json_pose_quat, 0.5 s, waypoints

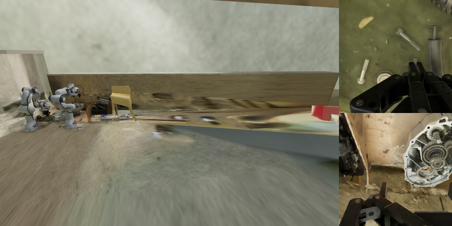R 352 -363 418, 51 -1 -86, 1 100 -1, 88. L 482 299 31, 0 0 -100, -1 100 0, 5. Camera -2819 -1555 1229, 92 -17 -36, -19 -98 0
{"right": {"position": [0.352, -0.363, 0.418], "rotation": [0.264, 0.003, 0.965, -0.004], "gripper": 0.088}, "left": {"position": [0.482, 0.299, 0.031], "rotation": [0.000, -0.005, 1.000, -0.002], "gripper": 0.005}}

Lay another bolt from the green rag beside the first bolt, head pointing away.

{"left": {"position": [0.415, 0.180, 0.165], "rotation": [0.004, -0.058, 0.998, 0.032], "gripper": 0.000}}
